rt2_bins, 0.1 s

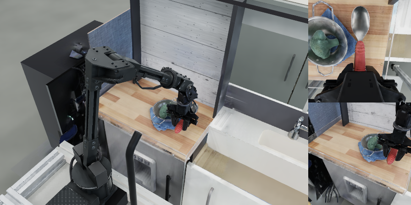R 293 -80 55, 2 3 -100, 6 -100 -3, 23. Camera -265 -367 708, 61 42 -67, 57 -82 0

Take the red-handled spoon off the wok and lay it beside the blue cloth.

0 127 127 120 128 129 128 255
